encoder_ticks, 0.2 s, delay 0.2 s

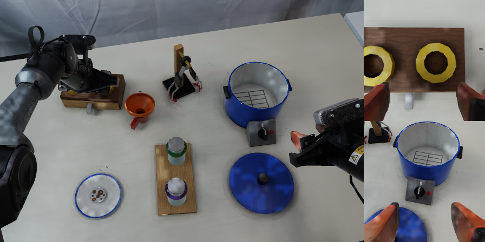R joints 6 44 -22 4 24 -5, 236 -267 195, 76 10 -65, 13 -99 0, 49. L joints -7 130 -104 -3 47 4, 517 153 97, 38 -12 -92, -29 -96 0, 66. Camera -9 39 743, 50 -11 -86, -21 -98 0
2117,2554,1796,2096,2320,1996,49,1967,3526,868,2010,2582,2090,66

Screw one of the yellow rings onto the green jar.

2117,2554,1796,2096,2320,1996,50,1952,3612,711,2026,2700,2065,66
